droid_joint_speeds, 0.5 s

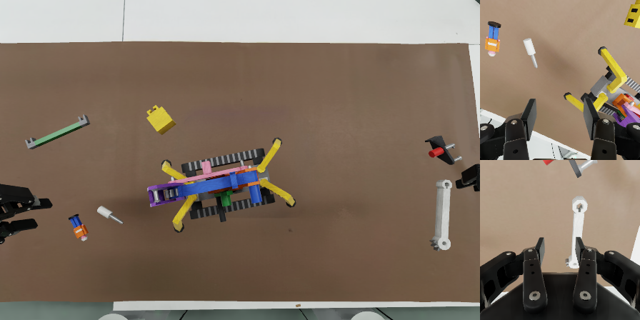R joints -9 5 -12 -116 0 106 -10, 467 -578 133, -25 8 -97, -17 -98 -3, 44. L joints 4 -28 0 -133 -20 105 -32, 415 391 262, 3 -32 -95, 71 -66 24, 53. Camera 462 0 748, 11 0 -99, 0 -100 0

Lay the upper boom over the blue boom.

[-0.04, -0.01, -0.04, -0.21, -0.03, 0.19, -0.03, 0.50, 0.00, 0.01, 0.00, 0.00, 0.00, 0.01, 0.00, 0.40]
